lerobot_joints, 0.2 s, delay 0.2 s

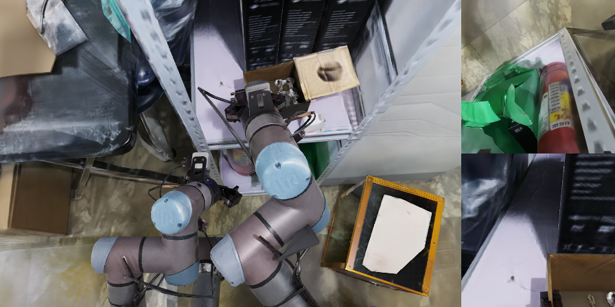R joints -20 -98 -56 -68 70 -161, 435 242 851, 55 53 -64, 69 -73 0, 4. L joints -59 -36 -114 -95 75 29, 271 239 610, 48 -1 -88, 0 100 -1, 87. Camera 138 59 1555, 22 20 -96, 52 -85 -6
{"right_j1.pos": -19.5, "right_j2.pos": -98.4, "right_j3.pos": -56.4, "right_j4.pos": -68.2, "right_j5.pos": 69.7, "right_j6.pos": -161.2, "right_grip.pos": 4, "left_j1.pos": -58.8, "left_j2.pos": -35.8, "left_j3.pos": -114.4, "left_j4.pos": -95.1, "left_j5.pos": 75.5, "left_j6.pos": 28.5, "left_grip.pos": 100}

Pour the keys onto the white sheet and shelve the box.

{"right_j1.pos": -18.2, "right_j2.pos": -100.6, "right_j3.pos": -49.0, "right_j4.pos": -73.7, "right_j5.pos": 68.7, "right_j6.pos": -160.3, "right_grip.pos": 0, "left_j1.pos": -58.8, "left_j2.pos": -35.8, "left_j3.pos": -114.4, "left_j4.pos": -95.1, "left_j5.pos": 75.5, "left_j6.pos": 28.5, "left_grip.pos": 100}
